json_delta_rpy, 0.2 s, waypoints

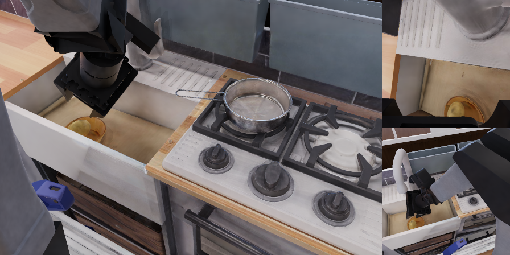R 293 245 -27, 31 57 -76, 13 -82 -56, 45. Camera 11 -155 351, 61 37 -70, 50 -87 -3

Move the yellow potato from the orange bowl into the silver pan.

{"arm": {"position": {"x": -17.7, "y": -5.6, "z": -20.8}, "rotation": {"roll": -1.3, "pitch": 3.4, "yaw": 0.5}, "grip": 0.62}}
